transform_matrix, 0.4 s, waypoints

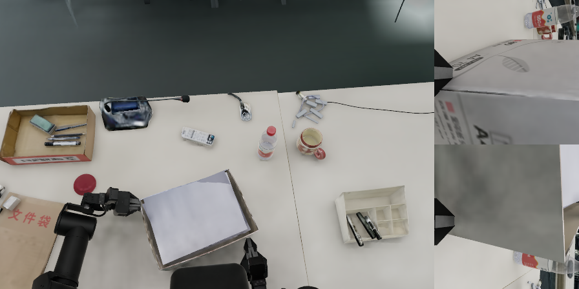R 229 -128 86, 89 8 -46, 11 -99 3, 0. L 382 227 66, -2 -91 -41, -100 2 0, 0. Camera 77 -30 1325, 39 0 -92, -4 -100 -2
right matrix: 0.452 0.110 0.885 0.229 0.076 -0.994 0.085 -0.128 0.889 0.029 -0.457 0.086; gripper: 0.000
left matrix: -0.007 -1.000 -0.023 0.382 -0.411 0.024 -0.911 0.227 0.911 0.003 -0.411 0.066; gripper: 0.000

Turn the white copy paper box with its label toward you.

right matrix: 0.312 -0.145 0.939 0.226 -0.034 -0.989 -0.141 -0.123 0.949 0.012 -0.314 0.076
left matrix: -0.007 -1.000 -0.022 0.382 -0.411 0.023 -0.912 0.227 0.912 0.003 -0.411 0.066
